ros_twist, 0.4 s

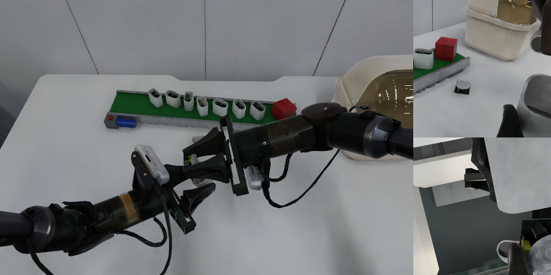R 217 57 280, -13 96 -26, -98 -8 20, 38. L 220 42 209, 49 -85 -20, -83 -53 18, 47. Camera -13 33 677, 58 0 -82, -1 -100 0

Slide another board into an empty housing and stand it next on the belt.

right_twist: {linear: {x: 0.007, y: 0.002, z: -0.023}, angular: {x: 0.01, y: -0.02, z: 0.00}}
right_gripper: {position: 0.000}
left_twist: {linear: {x: 0.000, y: 0.000, z: 0.000}, angular: {x: 0.00, y: 0.00, z: 0.00}}
left_gripper: {position: 0.002}
